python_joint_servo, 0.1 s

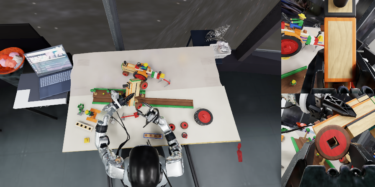R joints -27 -17 21 11 5 -28 24, 338 18 160, 55 79 26, 66 -60 44, 51. L joints -48 42 -7 11 -71 38 -26, 409 65 217, 62 -78 1, -69 -55 47, 31. Camera 77 4 1031, 37 1 -93, -3 -100 -2
right.servo_j([-0.464, -0.292, 0.365, 0.190, 0.079, -0.494, 0.423])
right.gripper.move(0.051)
left.servo_j([-0.840, 0.726, -0.124, 0.184, -1.243, 0.672, -0.458])
left.gripper.move(0.031)

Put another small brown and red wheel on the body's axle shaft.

right.servo_j([-0.470, -0.286, 0.370, 0.207, 0.076, -0.503, 0.419])
right.gripper.move(0.038)
left.gripper.move(0.018)
